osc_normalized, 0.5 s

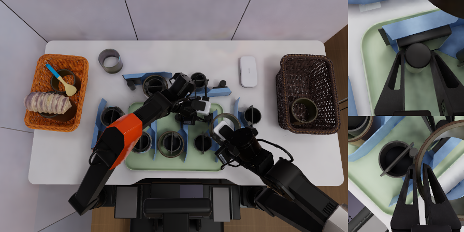R 214 -130 149, 42 41 -81, 70 -71 0, 6. L 302 -110 52, -20 -76 -61, -97 25 0, 26. Camera 145 4 847, 20 1 -98, 1 -100 -1

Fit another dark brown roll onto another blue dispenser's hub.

[-0.164, 0.248, -0.040, 0.001, 0.002, 0.086, 1.00, 0.000, 0.000, 0.000, 0.000, 0.000, 0.000, 1.00]
